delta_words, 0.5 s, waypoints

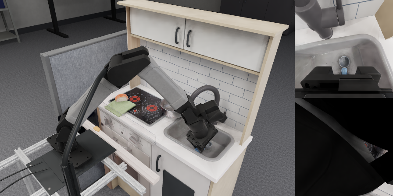R 203 667 670, 43 84 33, 58 3 -82, 21. Camera 682, 0 54 84, 100 0 0

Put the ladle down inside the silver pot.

R right 5 up 1 tipright 1 close 1
